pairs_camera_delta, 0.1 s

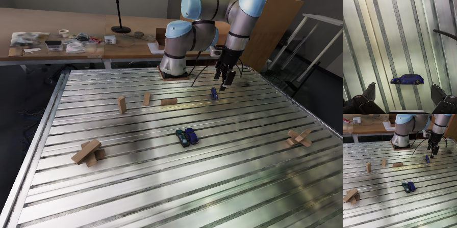R 224 -139 642, -9 68 72, -4 -73 68, 88. Camera 415, 12 -69 -72

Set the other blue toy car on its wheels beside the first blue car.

position x=+7 y=-5 z=+12 rotation rx=-0.7 ry=-0.9 rz=+2.2
